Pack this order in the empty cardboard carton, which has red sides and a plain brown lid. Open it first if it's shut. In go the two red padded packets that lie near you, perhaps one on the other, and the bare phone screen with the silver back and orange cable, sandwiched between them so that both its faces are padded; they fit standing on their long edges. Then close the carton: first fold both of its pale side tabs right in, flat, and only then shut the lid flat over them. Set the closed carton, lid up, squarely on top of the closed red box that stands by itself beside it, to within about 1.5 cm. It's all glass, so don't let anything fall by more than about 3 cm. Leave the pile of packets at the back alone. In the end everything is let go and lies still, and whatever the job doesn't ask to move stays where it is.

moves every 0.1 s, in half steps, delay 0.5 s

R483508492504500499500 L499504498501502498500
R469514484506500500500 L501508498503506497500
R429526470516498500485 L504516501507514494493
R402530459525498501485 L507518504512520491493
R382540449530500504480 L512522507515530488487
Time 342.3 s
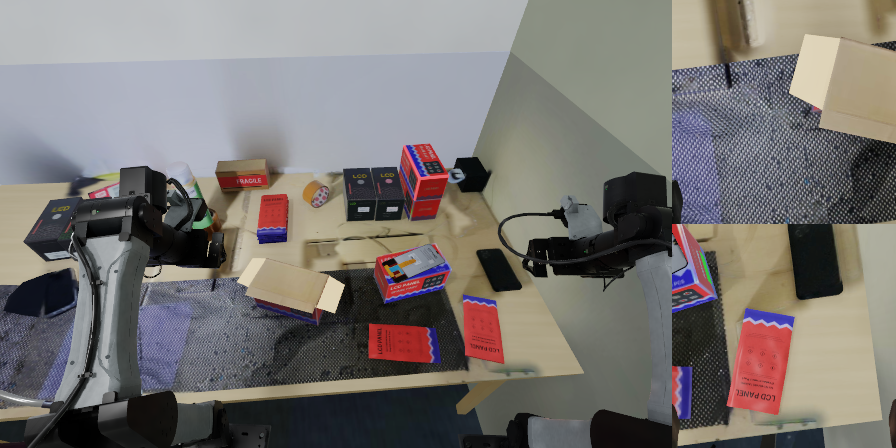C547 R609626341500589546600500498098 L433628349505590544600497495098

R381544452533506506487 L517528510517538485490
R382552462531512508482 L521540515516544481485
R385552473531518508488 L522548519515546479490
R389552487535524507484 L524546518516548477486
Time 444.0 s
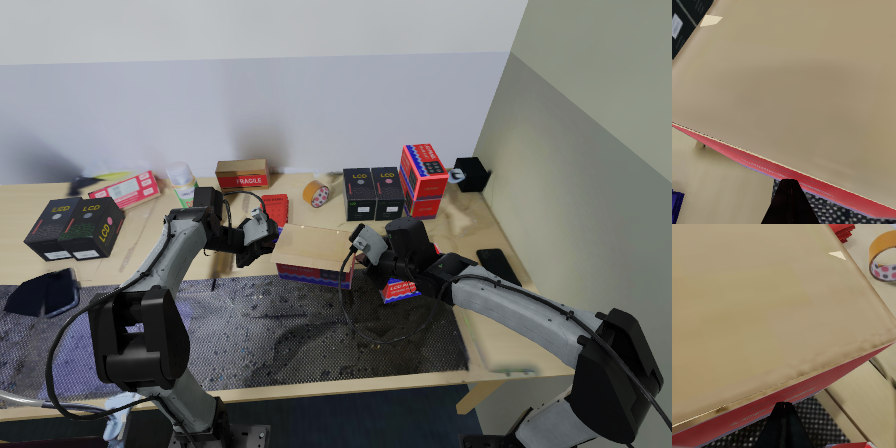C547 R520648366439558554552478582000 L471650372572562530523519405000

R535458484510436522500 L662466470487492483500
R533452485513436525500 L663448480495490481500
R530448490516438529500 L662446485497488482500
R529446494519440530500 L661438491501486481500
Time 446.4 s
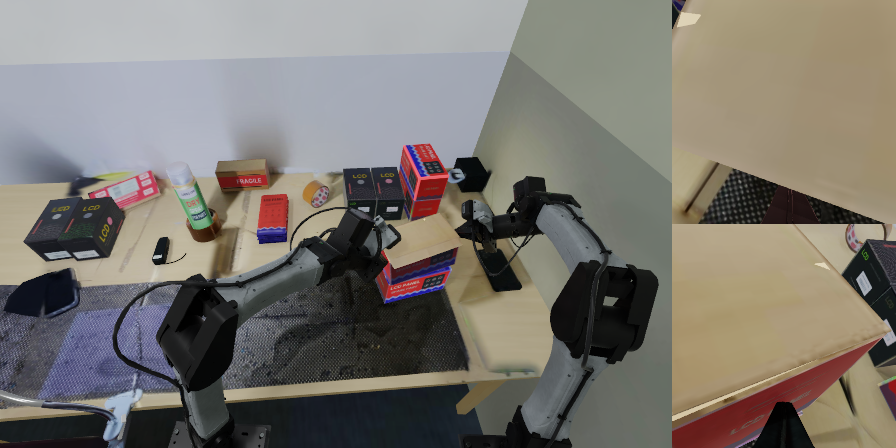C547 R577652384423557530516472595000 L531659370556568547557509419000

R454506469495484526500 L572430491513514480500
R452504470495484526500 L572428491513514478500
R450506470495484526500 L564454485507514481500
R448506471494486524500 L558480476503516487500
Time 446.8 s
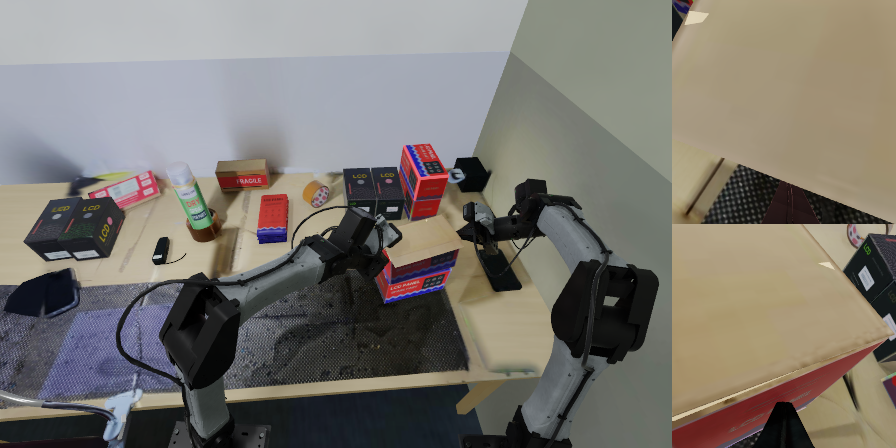C547 R579654384423557529517473595000 L532658371556568547558509419000

R446508471492486525500 L557484472501516487500
R448510471491486521500 L556488470501516489500
R448508471491486521500 L556486470501516489500
R448508471491486521500 L556486470501518487500
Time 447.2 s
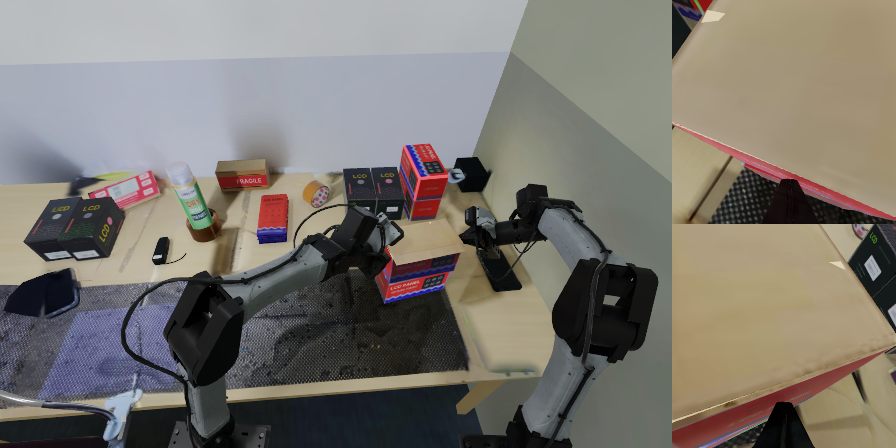C547 R580657383423557529516475595000 L533658372556567549558510419000

R448506471491486521500 L556484470501518487500
R448506471491486519500 L556484470501518487500
R448506471491486519500 L558484470501518487500
R449506473491486519500 L556484470501518487500
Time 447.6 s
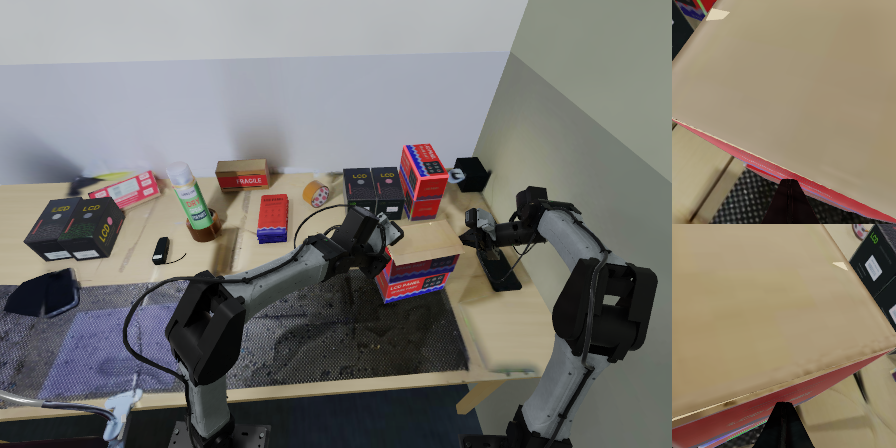C547 R580658383422556529517474595000 L533659373555568549559510420000

R449506473491486519500 L556484470501518487500
R449506473491486519500 L558484470501518487500
R467512478492492515500 L544488478500512492500
R483518484492496508500 L530494488501506496500
R499514490493498504500 L511472495507504494500
R514508498496502499500 L492450502510502491500
R524490496502504493500 L485448498510502491500
R531468493509506487500 L483448490510502491500
R546458487510510483514 L469442477509502494514
R561448481511514478512 L458438466507502496512
R562440475511514480531 L466430458505502496531
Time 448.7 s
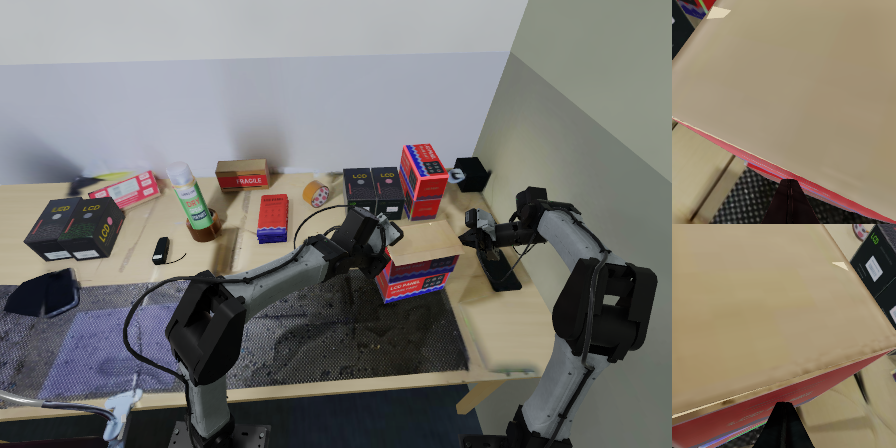C547 R580658383422556528516474595000 L533659373555567550559511420000

R554442469509512481522 L479424454507500496522
R543448468506508484530 L488426458507500496530
R539454467505508486520 L486434462507498496520
R532462475505506488516 L492442469507500496517
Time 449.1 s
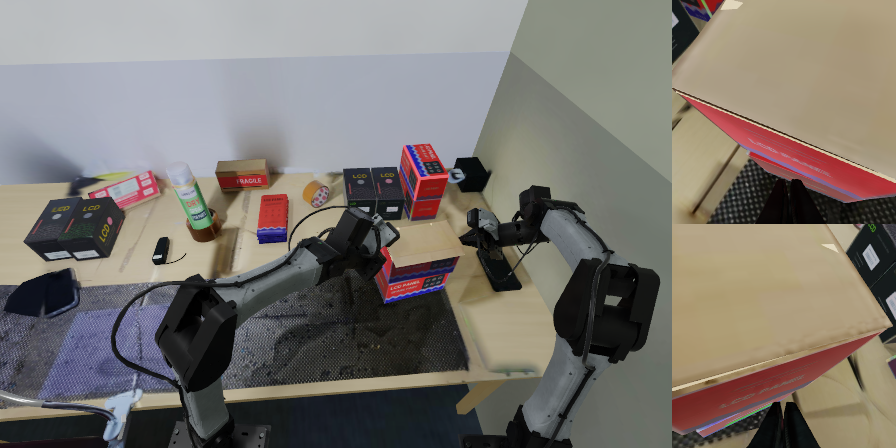C547 R585656383427560532518473594012 L528657370556567550559510420012

R525470479504504491507 L494448477507500496508
R515482486503502495500 L496460485505498496500
R508494490501502498500 L499466490505498496500
R508494490 L502466491507498496500
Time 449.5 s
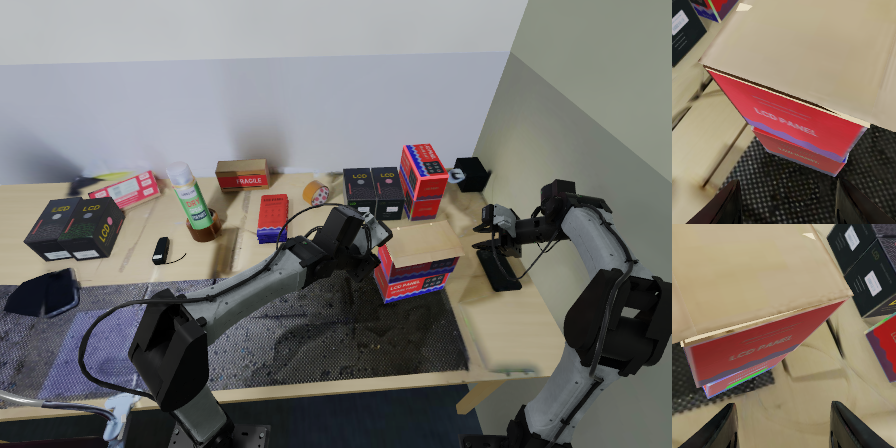C547 R591650379433564536522470593053 L524650364556566550559510420053

R507494488 L501466489507500496500
R507494488 L501466489507500496500
R507494488 L501466489507500496500
R507494488 L501466489507500496500
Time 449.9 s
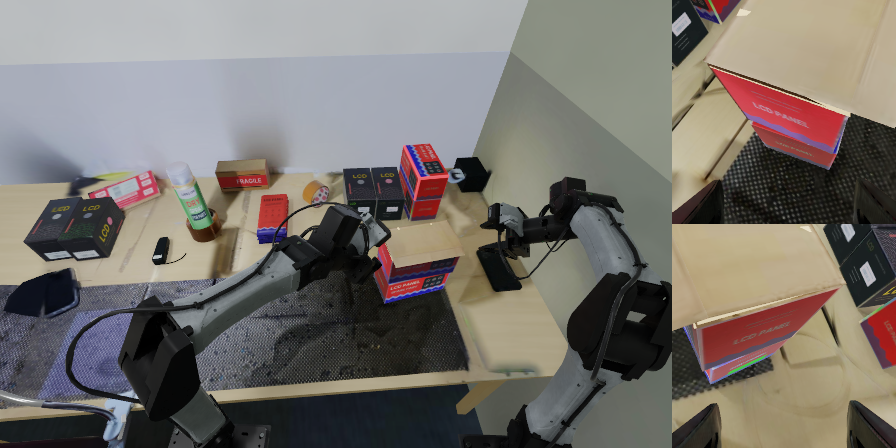C547 R593649378435566537522470593059 L523647363556566550560510420060

R505494488 L501466489507500496500
R501496489 L501466489507500496500
R499500490 L501466489507500496500
R500504492 L502470491
R500506492 L501482496
R500506492 L502494499
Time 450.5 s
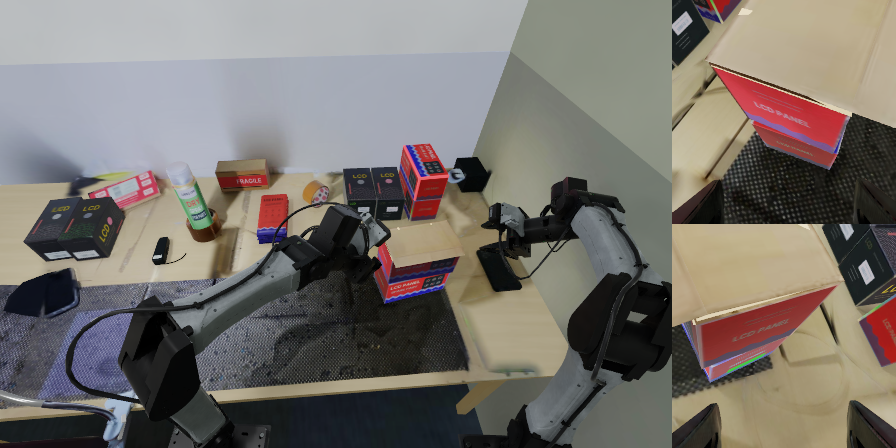C547 R594648378435566538523469592059 L523647363556566550560510421060

R498506492
R500506492
R500506492 L502496499
R498506492 L502496499
